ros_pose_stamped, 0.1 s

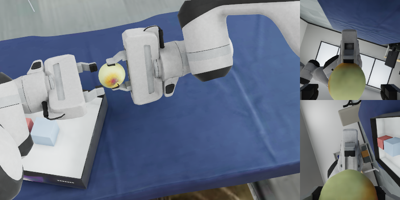R 570 58 224, 0 100 1, -30 0 -95, 53. L 571 101 223, 0 -100 0, 95 0 -30, 78. Camera 57 123 939, 50 -15 -85, -29 -96 0
right_pose: {position: {x: 0.5700, y: 0.0579, z: 0.2241}, orientation: {x: -0.697, y: 0.106, z: 0.109, w: 0.701}}
right_gripper: {position: 0.0528}
left_pose: {position: {x: 0.5715, y: 0.1007, z: 0.2228}, orientation: {x: 0.420, y: 0.570, z: -0.570, w: 0.418}}
left_gripper: {position: 0.0780}

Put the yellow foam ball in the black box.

right_pose: {position: {x: 0.5696, y: 0.0576, z: 0.2246}, orientation: {x: -0.698, y: 0.105, z: 0.110, w: 0.700}}
right_gripper: {position: 0.0499}
left_pose: {position: {x: 0.5690, y: 0.0705, z: 0.2248}, orientation: {x: 0.417, y: 0.571, z: -0.569, w: 0.420}}
